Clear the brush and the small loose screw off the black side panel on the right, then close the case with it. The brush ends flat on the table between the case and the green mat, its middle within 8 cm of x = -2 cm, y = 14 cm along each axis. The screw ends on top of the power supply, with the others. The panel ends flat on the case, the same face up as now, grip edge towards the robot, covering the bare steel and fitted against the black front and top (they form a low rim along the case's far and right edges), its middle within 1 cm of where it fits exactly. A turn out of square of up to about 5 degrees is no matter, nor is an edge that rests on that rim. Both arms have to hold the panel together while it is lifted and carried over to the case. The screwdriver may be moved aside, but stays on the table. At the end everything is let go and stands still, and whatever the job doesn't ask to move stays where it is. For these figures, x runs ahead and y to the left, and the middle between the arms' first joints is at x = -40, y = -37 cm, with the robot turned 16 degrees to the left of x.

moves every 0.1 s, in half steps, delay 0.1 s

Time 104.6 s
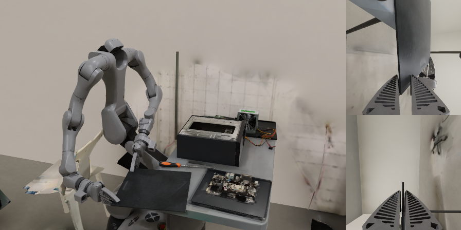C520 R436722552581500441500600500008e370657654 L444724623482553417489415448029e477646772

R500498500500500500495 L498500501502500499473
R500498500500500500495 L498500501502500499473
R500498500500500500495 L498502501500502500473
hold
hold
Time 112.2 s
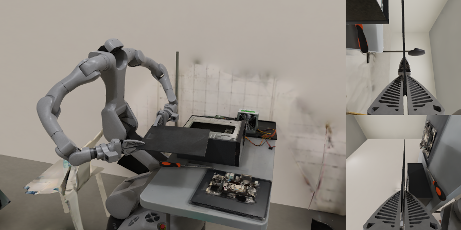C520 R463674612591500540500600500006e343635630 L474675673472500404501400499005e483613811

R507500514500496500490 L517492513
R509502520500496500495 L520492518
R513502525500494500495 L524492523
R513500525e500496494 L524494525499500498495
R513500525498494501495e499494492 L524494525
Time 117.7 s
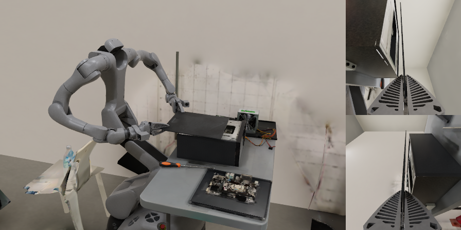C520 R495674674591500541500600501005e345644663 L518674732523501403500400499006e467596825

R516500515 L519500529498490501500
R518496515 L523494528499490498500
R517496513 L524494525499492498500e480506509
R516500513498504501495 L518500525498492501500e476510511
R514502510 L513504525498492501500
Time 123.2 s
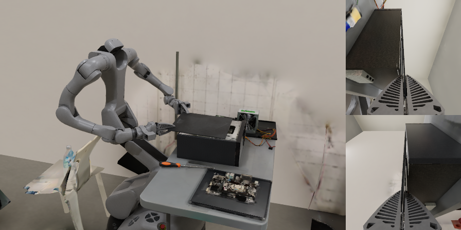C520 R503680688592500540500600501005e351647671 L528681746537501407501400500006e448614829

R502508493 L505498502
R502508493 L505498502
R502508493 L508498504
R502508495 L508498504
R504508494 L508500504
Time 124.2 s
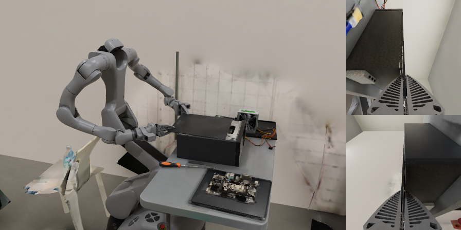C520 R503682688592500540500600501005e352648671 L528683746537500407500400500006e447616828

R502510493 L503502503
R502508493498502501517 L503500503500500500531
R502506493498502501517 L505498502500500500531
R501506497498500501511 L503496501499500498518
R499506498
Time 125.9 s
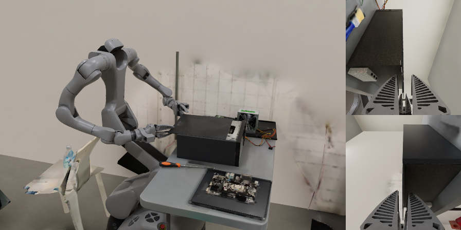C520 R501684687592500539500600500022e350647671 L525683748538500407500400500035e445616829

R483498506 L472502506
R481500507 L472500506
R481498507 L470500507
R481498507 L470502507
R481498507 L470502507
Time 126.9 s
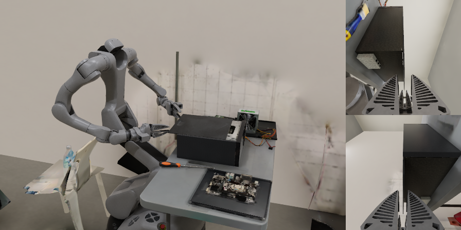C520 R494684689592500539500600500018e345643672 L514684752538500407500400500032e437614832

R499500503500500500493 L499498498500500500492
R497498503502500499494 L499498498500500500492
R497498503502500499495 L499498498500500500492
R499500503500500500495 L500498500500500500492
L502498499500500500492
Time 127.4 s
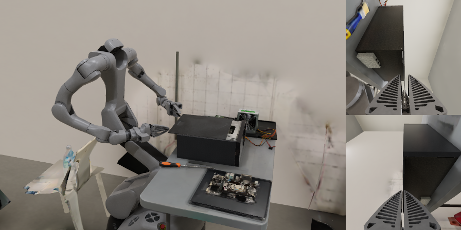C520 R494684689592500539500600500001e345643672 L513684751538500407500400500016e437614832

L502498499500500500494
L502498499498500501495
L500498500498500501495
hold
hold
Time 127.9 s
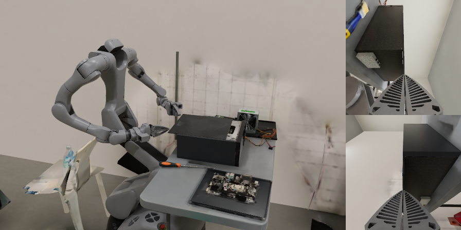C520 R494684689592500539500600500000e345643672 L513684751538500407500400500000e437614832

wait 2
R509500497 L510500498
R519500493 L521500492
R526498490 L526500490
R526498490 L526502490
R526498490 L526502490
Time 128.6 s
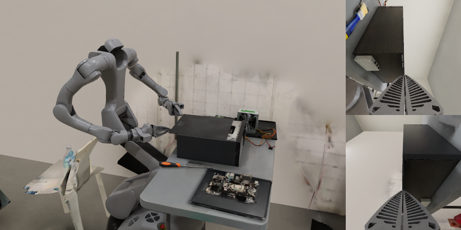C520 R497684688592500539500600499000e347644671 L517684750538500407500400501000e439615831

R526498490 L526500490
R527498488 L526500490
R527498488 L526500490
R527498488 L528500490
R526498488 L528500490
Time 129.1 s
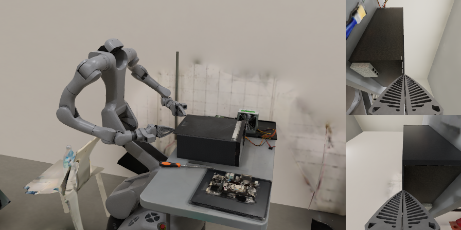C520 R503684686592500539500600500000e352648670 L523684748538500407500400501000e443617829

R527498488 L526500490
R527498488 L526500490
R522498490 L521502492
R516496492 L517500494
R512498493 L513502495
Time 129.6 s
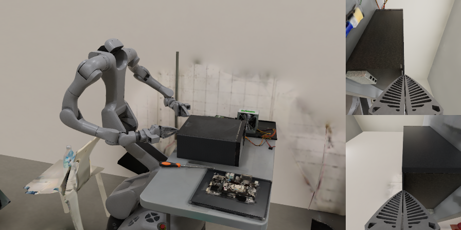C520 R509684685592500539500600499000e356650669 L529684746538499407500400501000e446619828

R512498493 L511502496e498512494
R499496496 L496500501e487506500
R485494501 L482498504
R476492505 L474498503
R476492505 L476498505
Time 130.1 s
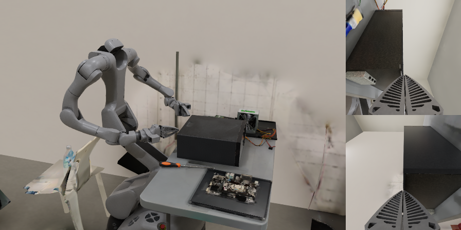C520 R509683685592500539500600500000e356650669 L528683746538499407500400501000e445619828

R485496501 L484500502
R487492499500500500540 L485494501502500499540
R485486499500500500540 L484486504502500499540
R485482501500500500540 L480486503501502502540
R485480501500500500535 L481486501501502502535
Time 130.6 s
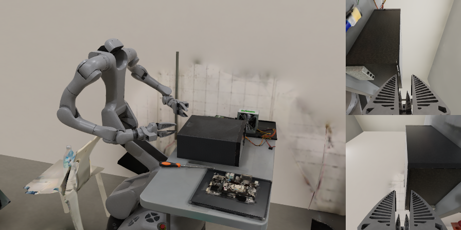C520 R505681686592500539500600500041e352648670 L525680748538500407500400500040e441616830

R485480501500500500524 L483484500500500500524
R486480503501500502509 L481484501500500500510
R486480503 L482486502
R484478504 L484484502
R490488502 L489492500
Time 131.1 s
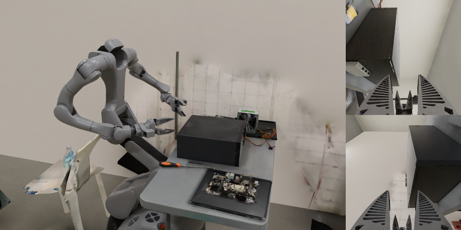C520 R502675687592500539500600499069e348645671 L521675749538499407500400500069e437613832

R496496501 L493502498e489504500
L497504497e491508499
L497504497
L497504497
L497504497
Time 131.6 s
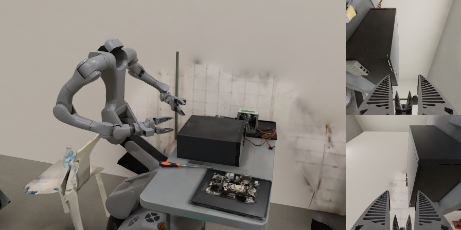C520 R501674687592501539500600500069e347644672 L521674749538499408500400501069e435613832

L497504497
hold
hold
hold
hold
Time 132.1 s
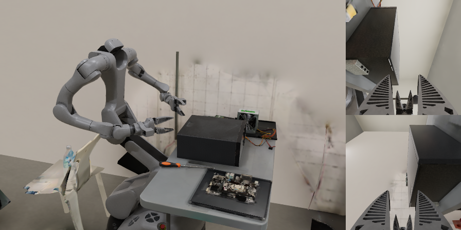C520 R501674687592500539500600500069e347644672 L520674748538500407500400500069e435613832

hold
hold
hold
hold
hold
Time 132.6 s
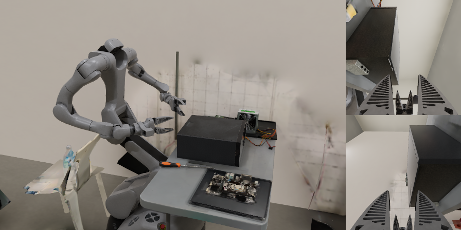C520 R501674687592500539500600500069e347644672 L520674748538500407500400500069e435613832

hold
hold
hold
hold
hold
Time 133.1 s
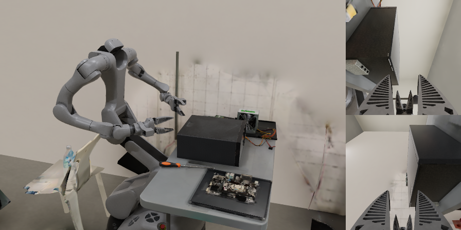C520 R501674687592500539500600500069e347644672 L520674748538500407500400500069e435613832

done
